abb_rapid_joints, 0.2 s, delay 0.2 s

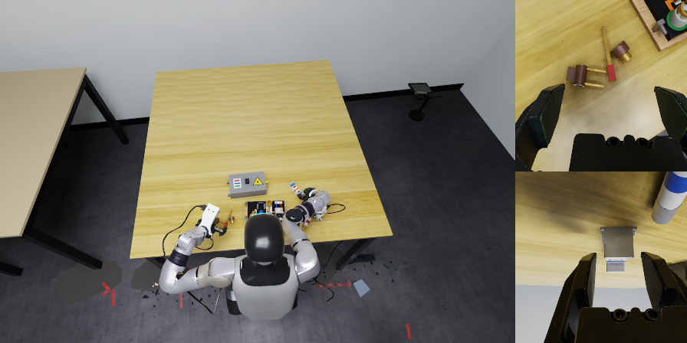R joints -89 0 -109 23 54 8 -78, 393 -194 31, 55 35 -76, -55 84 -1, 38. L joints 2 68 32 -42 -85 72 3, 229 190 96, 56 -32 -77, -49 -87 0, 82. Camera -199 20 1181, 53 -1 -85, -3 -100 -1
T_ROB_R: MoveAbsJ [-89.1,0.0,-109.1,23.3,54.0,7.7,-77.8], vmax, fine, tool0;
T_ROB_R: g_MoveTo 38.5;
T_ROB_L: MoveAbsJ [1.7,68.0,31.9,-41.7,-85.1,71.6,2.7], vmax, fine, tool0;
T_ROB_L: g_MoveTo 81.8;

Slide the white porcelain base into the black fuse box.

T_ROB_R: MoveAbsJ [-88.5,-0.4,-109.3,23.7,53.6,7.5,-77.9], vmax, fine, tool0;
T_ROB_R: g_MoveTo 10.8;
